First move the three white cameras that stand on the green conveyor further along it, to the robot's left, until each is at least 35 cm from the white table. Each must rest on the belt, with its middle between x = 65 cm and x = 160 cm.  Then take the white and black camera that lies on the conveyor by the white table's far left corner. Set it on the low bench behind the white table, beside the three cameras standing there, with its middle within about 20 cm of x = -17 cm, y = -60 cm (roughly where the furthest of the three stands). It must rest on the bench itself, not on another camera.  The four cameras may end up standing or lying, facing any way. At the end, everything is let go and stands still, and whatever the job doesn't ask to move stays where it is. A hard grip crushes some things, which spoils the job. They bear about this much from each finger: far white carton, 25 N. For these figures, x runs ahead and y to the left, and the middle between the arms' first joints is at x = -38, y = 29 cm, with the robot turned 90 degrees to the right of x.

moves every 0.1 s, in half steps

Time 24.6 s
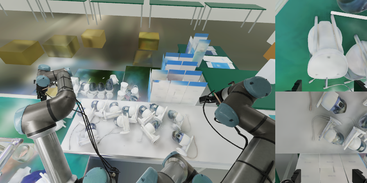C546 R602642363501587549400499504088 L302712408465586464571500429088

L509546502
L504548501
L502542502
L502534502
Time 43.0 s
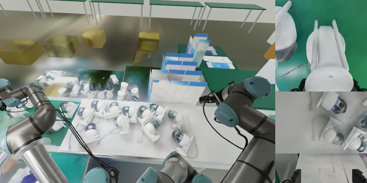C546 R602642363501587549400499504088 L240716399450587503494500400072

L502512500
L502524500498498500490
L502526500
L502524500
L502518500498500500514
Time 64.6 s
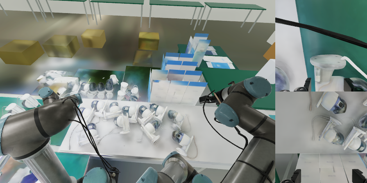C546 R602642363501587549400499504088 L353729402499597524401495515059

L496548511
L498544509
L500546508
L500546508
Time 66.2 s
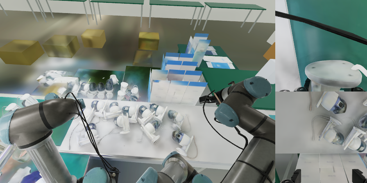C546 R602642363501587549400499504088 L353745405499597525401495515059

L500504500500498500461
hold
L500500500500500500473
L500500500500500500473
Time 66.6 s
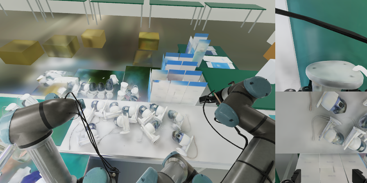C546 R602642363501587549400499504087 L353745406498597525401495514047

L500500500500500500473
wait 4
L501454504
L502408508
L504368528
L506336550
L505368546
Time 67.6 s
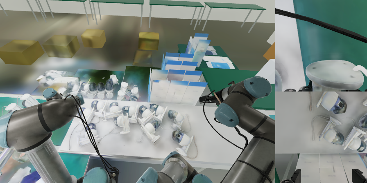C546 R602642363501587549400499504087 L354733408499597524401495514046

L508366562
L510364571
L508392562
L507418545
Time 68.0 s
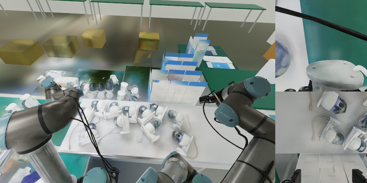C546 R602642363501587549400499504087 L355719415499597524401495514046

L504448528
L503470514
L502480508
L501486504
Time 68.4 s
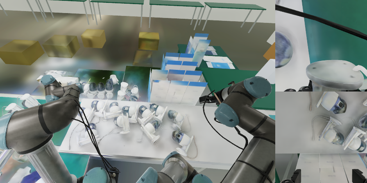C546 R602642363501587549400499504087 L355715418499597524401495514046

L500490502
L498492500
L498496500
hold
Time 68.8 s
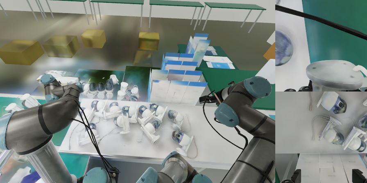C546 R602642363501587549400499504087 L355714418498597525401495514046

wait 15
L507500513
L524498550500504500490
L553496610502508502490
L593494677504514501490
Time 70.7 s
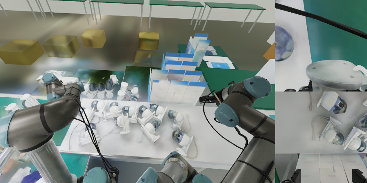C546 R602642363501587549400499504087 L358714423499597525401495515046

L643494740505518503490
L625496703505516503490
L671498739505520503490
L634500677504514501490
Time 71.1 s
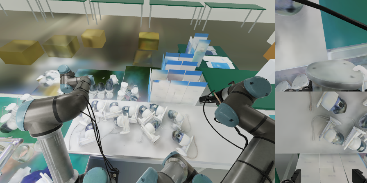C546 R602642363501587549400499504087 L371714446499596527402494521046

L691504714506518501490
L653504663504514501490
L720508700506518501490
L676506652504514501490
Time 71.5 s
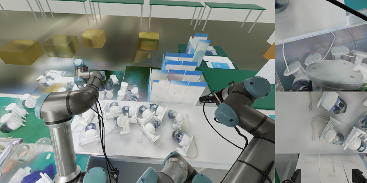C546 R602642363501587549400499504087 L394714472501596529404493528046

L745512683506520501490
L695510636504516499490
L763518659506520499490
L707514617506514499490
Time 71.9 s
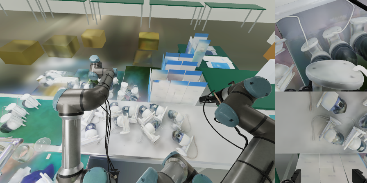C546 R602642363501587549400499504087 L416715489503595530406492534046

L769520629506518499490
L709516592506514499490
L761522598506516499490
L702516569504512499490
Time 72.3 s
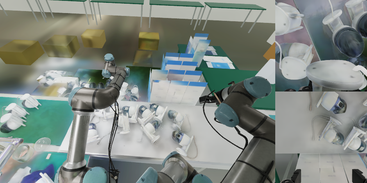C546 R602642363501587549400499504087 L448718504506594532409492541046

L740522568506514499490
L753524559506516499490
L703518543504512499490
L693518534504512499490
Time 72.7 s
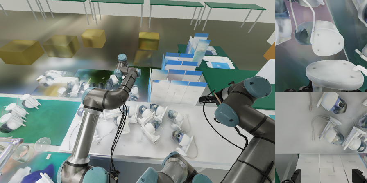C546 R602642363501587549400499504087 L476721512508594534412491546046

L649514521504510499490
L603510514502506500490
L565506507
L535502503
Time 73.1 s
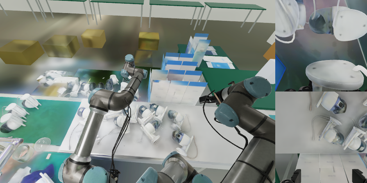C546 R602642363501587549400499504087 L490722513510593535413491548046

L517500503
L509498502
L504498501
hold
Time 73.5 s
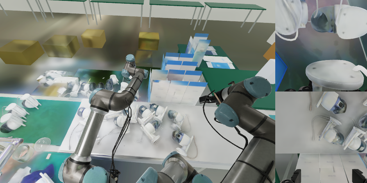C546 R602642363501587549400499504087 L491722514510593535413491548046

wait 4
L501526504498500498490
L507594513493500495490
L514680520487500495490
L516756517480498492490
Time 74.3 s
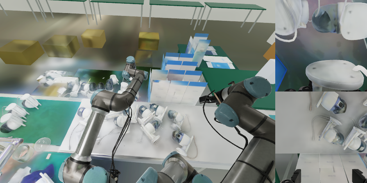C546 R602642363501587549400499504087 L493732515511594532413493549046

L511722514482498493490
L509734502482498493490
L505696497485498495490
L503642495489498496490
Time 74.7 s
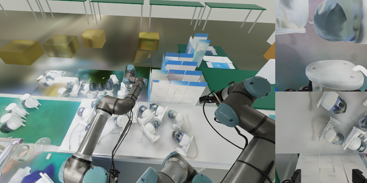C546 R602642363501587549400499504087 L494759516513596525413499548046

L501592496493498497490
L499550496
L498526498
L498512498
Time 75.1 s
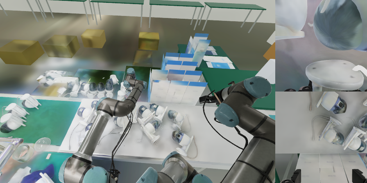C546 R602642363501587549400499504087 L495768515514596523412501548046

L498506500
hold
hold
hold
